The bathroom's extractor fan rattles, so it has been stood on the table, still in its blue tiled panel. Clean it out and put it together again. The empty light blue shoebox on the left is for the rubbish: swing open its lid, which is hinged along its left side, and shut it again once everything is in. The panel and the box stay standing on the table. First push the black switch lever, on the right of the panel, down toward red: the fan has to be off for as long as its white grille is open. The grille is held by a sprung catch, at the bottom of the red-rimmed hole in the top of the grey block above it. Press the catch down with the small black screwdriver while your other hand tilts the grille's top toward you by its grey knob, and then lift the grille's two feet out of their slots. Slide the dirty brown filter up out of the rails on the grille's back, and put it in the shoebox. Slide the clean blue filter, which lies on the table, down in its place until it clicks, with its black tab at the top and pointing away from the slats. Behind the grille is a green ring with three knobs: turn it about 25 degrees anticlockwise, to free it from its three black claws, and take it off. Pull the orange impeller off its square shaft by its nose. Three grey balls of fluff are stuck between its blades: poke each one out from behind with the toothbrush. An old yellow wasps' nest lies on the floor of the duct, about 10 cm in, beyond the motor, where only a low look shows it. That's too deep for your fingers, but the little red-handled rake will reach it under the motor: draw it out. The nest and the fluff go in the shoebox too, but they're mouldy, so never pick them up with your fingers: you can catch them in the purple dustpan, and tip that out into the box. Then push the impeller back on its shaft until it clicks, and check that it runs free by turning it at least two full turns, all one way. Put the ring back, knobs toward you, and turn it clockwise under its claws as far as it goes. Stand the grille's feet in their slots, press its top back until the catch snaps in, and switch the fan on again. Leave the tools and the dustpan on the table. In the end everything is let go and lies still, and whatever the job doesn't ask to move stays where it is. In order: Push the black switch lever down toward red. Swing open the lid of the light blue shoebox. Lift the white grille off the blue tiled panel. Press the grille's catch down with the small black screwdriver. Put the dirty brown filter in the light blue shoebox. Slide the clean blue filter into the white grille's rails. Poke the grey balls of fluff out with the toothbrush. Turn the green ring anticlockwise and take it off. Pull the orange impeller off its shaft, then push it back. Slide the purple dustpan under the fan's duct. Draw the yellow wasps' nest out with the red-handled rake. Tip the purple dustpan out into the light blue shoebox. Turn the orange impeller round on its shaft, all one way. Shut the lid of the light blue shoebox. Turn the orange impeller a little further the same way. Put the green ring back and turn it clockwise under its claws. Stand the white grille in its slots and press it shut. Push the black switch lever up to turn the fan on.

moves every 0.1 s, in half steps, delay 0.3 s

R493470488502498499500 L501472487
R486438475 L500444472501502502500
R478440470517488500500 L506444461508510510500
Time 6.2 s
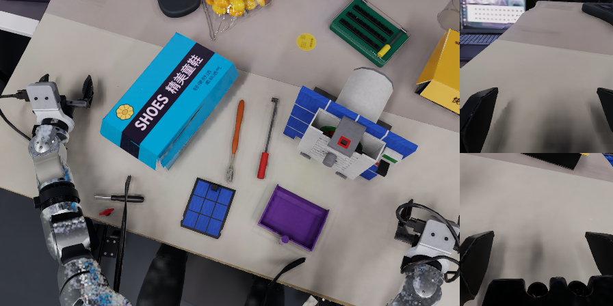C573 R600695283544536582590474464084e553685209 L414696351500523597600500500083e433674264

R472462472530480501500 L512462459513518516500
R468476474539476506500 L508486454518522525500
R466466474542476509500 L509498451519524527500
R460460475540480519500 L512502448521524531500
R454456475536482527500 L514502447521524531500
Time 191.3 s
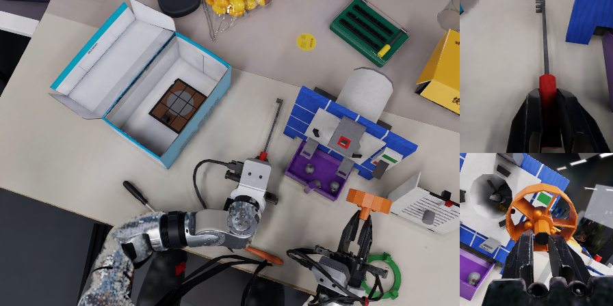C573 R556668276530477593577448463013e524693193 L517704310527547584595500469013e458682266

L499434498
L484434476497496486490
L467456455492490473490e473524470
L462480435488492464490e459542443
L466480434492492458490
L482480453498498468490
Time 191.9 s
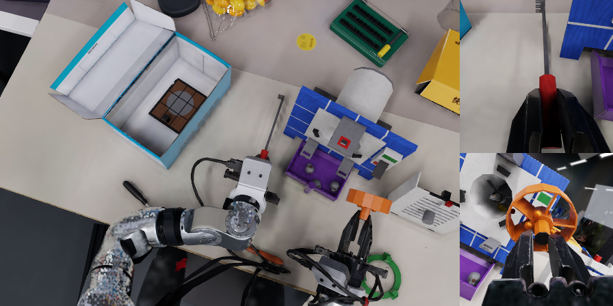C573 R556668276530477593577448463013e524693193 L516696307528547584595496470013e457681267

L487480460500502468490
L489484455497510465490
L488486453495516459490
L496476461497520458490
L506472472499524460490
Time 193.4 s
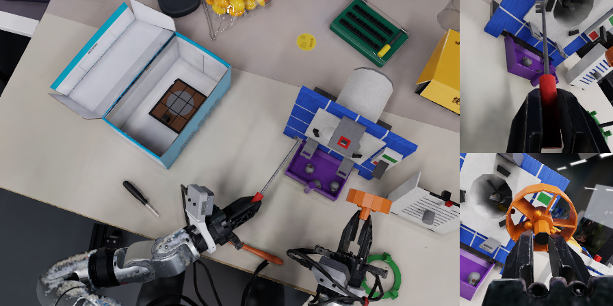C573 R556668276530477593577448463013e524693193 L514685284582516554549431446013e431683248

L522502500496512491490
L514506499496508495490
L513508499497504499490
L514508503
L515506505
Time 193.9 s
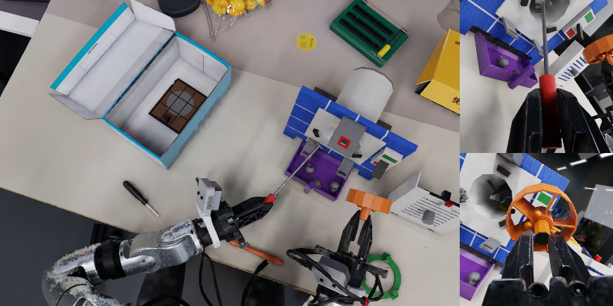C573 R556668276530477593577448463013e524693193 L519683284589507544535427441013e433683251

L514508508
L510510505
L505510502
L502508499
L499506498
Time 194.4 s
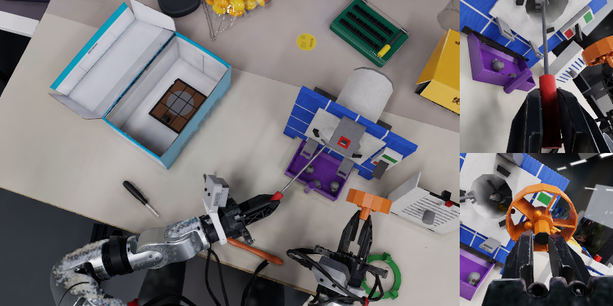C573 R556668276530477593577448463013e524693193 L522683285590506543534427440013e435684252

L499506498
L499506498
L499504498
L499504498
L499504498
L499504498
L499504498
L499504498
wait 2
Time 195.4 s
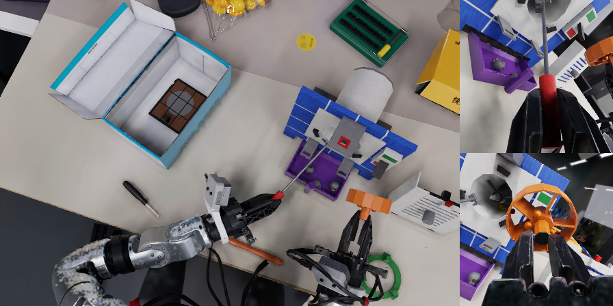C573 R556668276530477593577448463013e524693193 L523684286590507543534427441013e436684253

hold
L503500503
L508496505503498501490
L511496511
L511498513501496504490
L508500514502496506490
L510498513502494506490
L510498513500494506490
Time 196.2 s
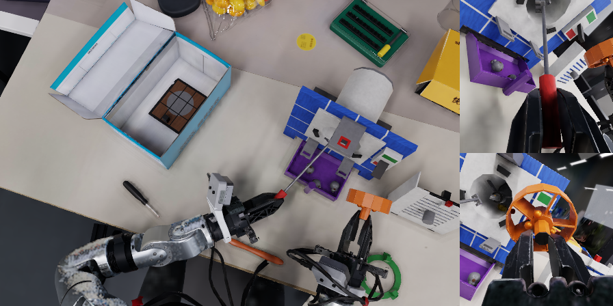C573 R556668276530477593577448463013e524693193 L524683286590507544535427441013e437685254

L509498512500496504490
L507500512500496506490
L510500513500496504490
L510496513500496504490
L510498513500496504490
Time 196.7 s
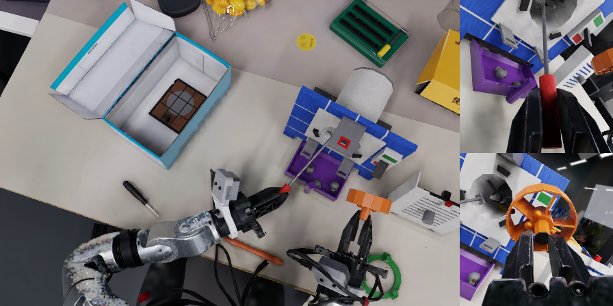C573 R556668276530477593577448463013e524693193 L526683289588511547539429442013e440685256

L508496514500494506490
L508496514500494504490
L510494513498494505490
L510494513498496505490
L510494513498496505490
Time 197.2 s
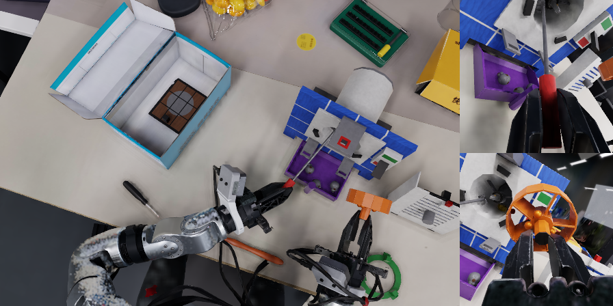C573 R556668276530477593577448463013e524693193 L528682291586514549544430443013e443685258

L508494514498494507490
L510490515500494506490
L508490514500494504490
L508492514498494505490
L508492516498494505490
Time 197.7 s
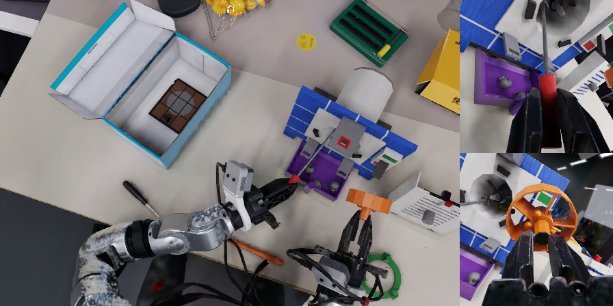C573 R556668276530477593577448463013e524693193 L530682293584519551548432445013e446684261

L508490516500494504490
L508492516500494506490
L508490516500494506490
L508490514500494504490
L508492514498494505490
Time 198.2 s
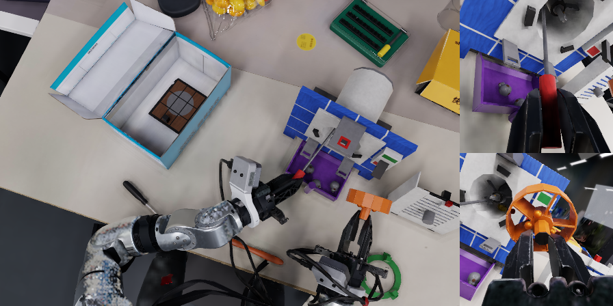C573 R556668276530477593577448463013e524693193 L532681295581523554553433448013e450683264

L508490516498494507490
L508490516500494506490
L508490516500494506490
L508490516503494507490
L508490516503496507490
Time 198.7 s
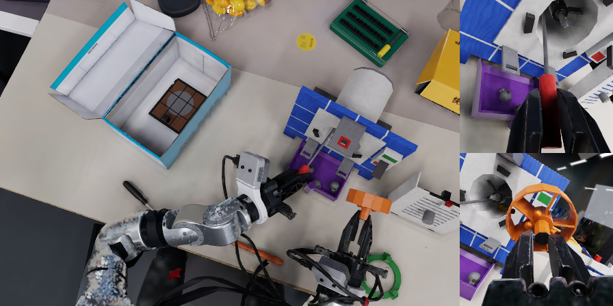C573 R556668276530477593577448463013e524693193 L534679297578527556558436450013e454682266

L507490517504496511490
L507490517505496513490
L507490517504496511490
L507492517504496511490
L508492516504496511490
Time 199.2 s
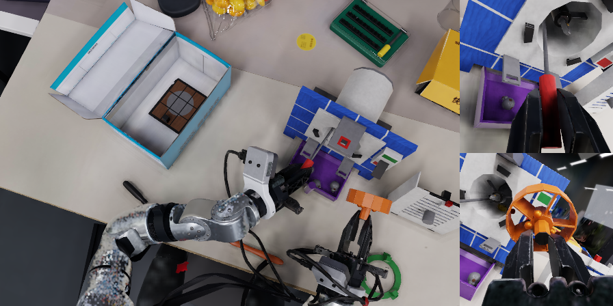C573 R556668276530477593577448463013e524693193 L535678299575532559564441450013e457680269

L508492514506498510490
L508494514503498507490
L508494516502498506490
L508492516
L509492518
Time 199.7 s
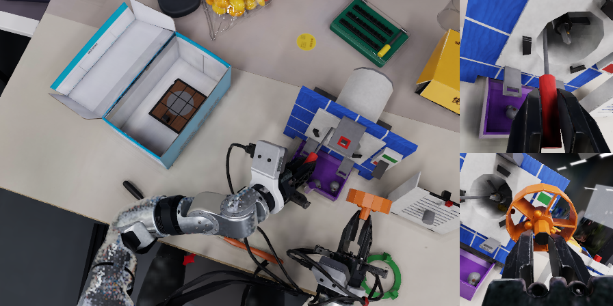C573 R556668276530477593577448463013e524693193 L537677302571536561569448450013e460677272

L509492518501498502490
L511490517
L511490517
L511490517501496497490
L508490516
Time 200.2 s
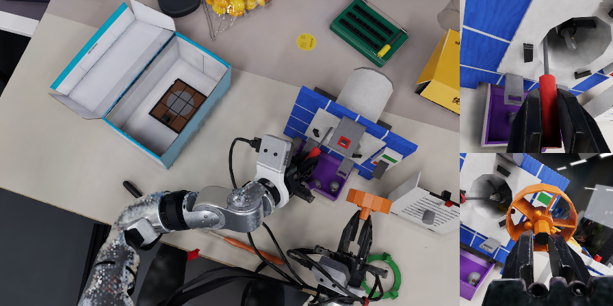C573 R556668276530477593577448463013e524693193 L538677304569538561571451450013e462675273

L509488518
L511486522
L510486520
L510486520501496497490
L510484520
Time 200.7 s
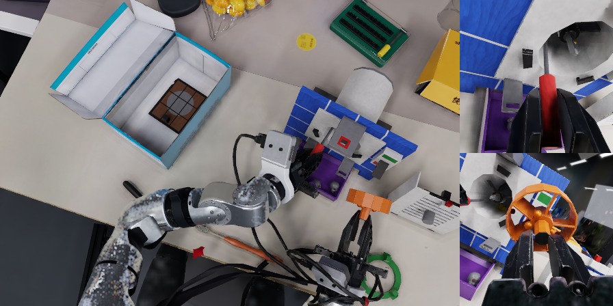C573 R556668276530477593577448463013e524693193 L540678306569539561572450451013e464674274

L510484520
L506486515
L502486510
L501486508
L503484507
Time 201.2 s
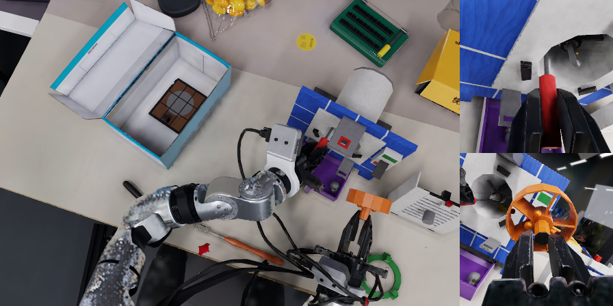C573 R556668276530477593577448463013e524693193 L542677309568539562572450452013e466673274

L503484507
L501486508
L502484506
L502486506
L502486506
L500484506
L502484506
L502486506
L502486506
L502484506
L500486506
L502486506
L502484506
L502484506
L500486506
L500486506
L502486506
L502484506
L500486506
L500486506
L502484506
L502486506496498489490
L504488505490498480490
L506488504485500472490
L508488503484500470490
L506486504484500470490
L506486504484498470490
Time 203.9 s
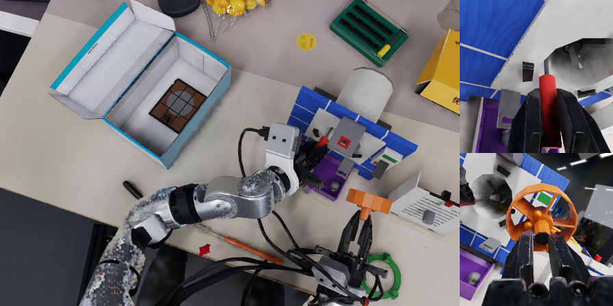C573 R556668276530477593577448463013e524693193 L542678309570538561570445454013e466674273

L505486502484498470490
L506488504484498470490
L508488503484500470490
L508490503484500470490
L508492503485500472490e512522476
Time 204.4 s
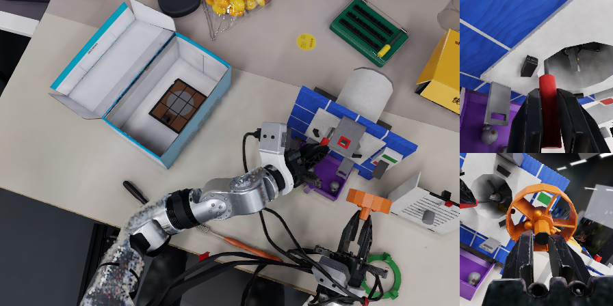C573 R556668276530477593577448463013e524693193 L543678309577531556557427463013e465678270

L509492501485500472490e515522473
L509492501485500472490
L511494500487500473490
L511496500485500472490
L512496498485500472490
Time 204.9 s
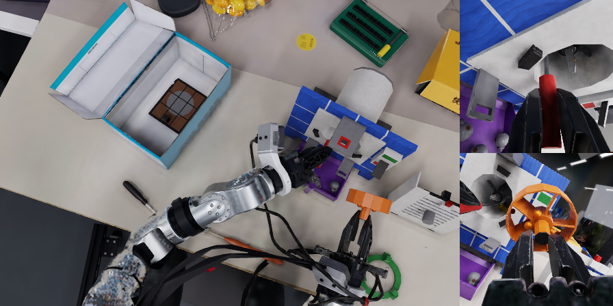C573 R556668276530477593577448463013e524693193 L545678308582522552540412474013e466682265

L507496497490502480490
L506496498496502491490
L502496493e506506489
L498496488e504510483
L497496486
